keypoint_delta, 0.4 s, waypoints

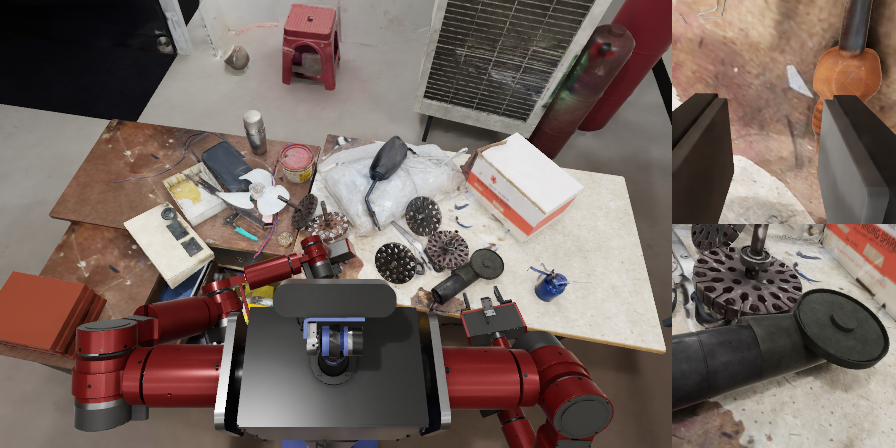R 437 1097 426, 0 38 92, 95 -29 12, 78. L 27 1212 589, 29 92 25, -92 34 -20, 28. Camera 1255, 1 85 52, 100 -1 0

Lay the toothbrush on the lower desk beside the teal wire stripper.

L515503470430481557452503546
